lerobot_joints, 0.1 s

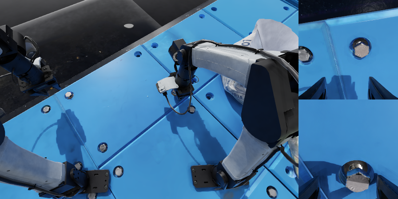R joints 18 115 79 -56 -1 -87, 336 -134 18, -4 1 -100, 96 27 -4, 63. L joints 21 109 86 -68 0 -7, 327 376 87, -1 0 -100, 47 -88 0, 47. Camera 67 13 566, 40 -3 -92, -4 -100 2
{"right_j1.pos": 18.1, "right_j2.pos": 115.0, "right_j3.pos": 78.7, "right_j4.pos": -55.8, "right_j5.pos": -1.4, "right_j6.pos": -87.1, "right_grip.pos": 64, "left_j1.pos": 21.0, "left_j2.pos": 108.6, "left_j3.pos": 86.5, "left_j4.pos": -68.5, "left_j5.pos": -0.1, "left_j6.pos": -7.2, "left_grip.pos": 48}

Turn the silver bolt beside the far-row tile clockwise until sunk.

{"right_j1.pos": 18.7, "right_j2.pos": 115.6, "right_j3.pos": 79.7, "right_j4.pos": -55.3, "right_j5.pos": 0.1, "right_j6.pos": -90.0, "right_grip.pos": 65, "left_j1.pos": 21.0, "left_j2.pos": 108.6, "left_j3.pos": 86.5, "left_j4.pos": -68.5, "left_j5.pos": -0.1, "left_j6.pos": -7.2, "left_grip.pos": 49}
